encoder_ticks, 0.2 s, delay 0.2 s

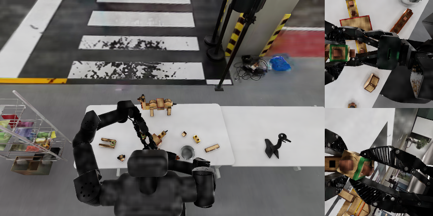R joints -29 -22 82 -79 -17 -4 -45, 465 60 151, 90 40 -16, 43 -81 39, 31. L joints -94 25 -117 -74 13 -18 -65, 436 66 209, -24 -13 -96, -47 88 0, 31. Camera -94 -38 1429, 53 -4 -85, -4 -100 2
1722,1798,2977,1145,1850,2007,1535,31,983,2330,716,1203,2198,1841,1306,31

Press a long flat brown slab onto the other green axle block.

1729,1782,2981,1123,1853,2012,1528,17,982,2330,715,1202,2198,1843,1306,17
